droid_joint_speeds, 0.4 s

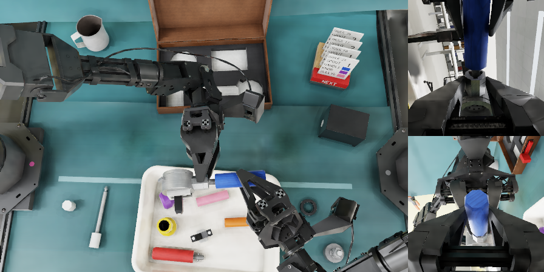R joints 37 15 24 -78 86 -139, -50 -64 195, 84 52 -18, -18 -6 -98, 23. L joints 20 40 -2 -87 107 41, -45 5 187, -99 -7 14, 13 10 99, 24. Camera -159 -11 792, 30 3 -95, 2 -100 -2

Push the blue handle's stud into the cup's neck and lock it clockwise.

[0.01, 0.04, 0.02, -0.01, 0.00, 0.00, 1.00, 0.00, -0.01, 0.00, 0.00, -0.01, 0.01, 1.00]
